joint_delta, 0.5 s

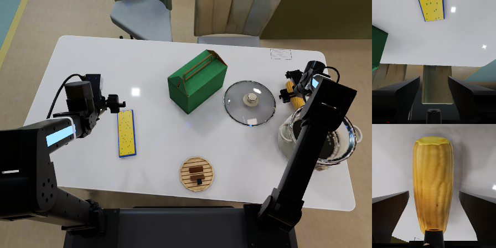R joints -26 160 122 -27 5 -37, 503 -525 26, 27 -22 -94, -9 96 -26, 73. L joints 4 93 38 11 7 3, 394 256 239, 70 -3 -72, 4 100 -1, 49. Camera -3 -4 912, 40 -2 -92, -4 -100 0

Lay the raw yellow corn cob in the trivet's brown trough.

R499502505498500499430 L500500500500500500501
